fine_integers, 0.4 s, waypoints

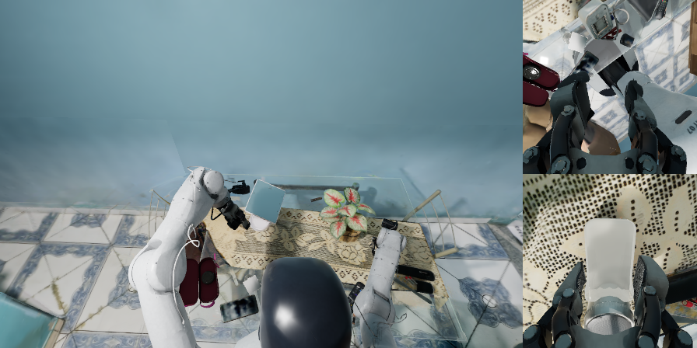R 559 -540 42, 32 -26 -91, -50 -86 7, 58. L 484 139 413, -13 -43 -89, -46 -77 44, 39. Camera -49 47 1281, 68 1 -74, -1 -100 -3
55935,-54010,4228,28125,-7406,5768,5813,48387,13922,41281,25913,-6739,-278,3855

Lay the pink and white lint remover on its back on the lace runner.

55827,-54406,3100,28081,-7448,5740,1691,48390,13917,41331,25894,-6779,-275,4036
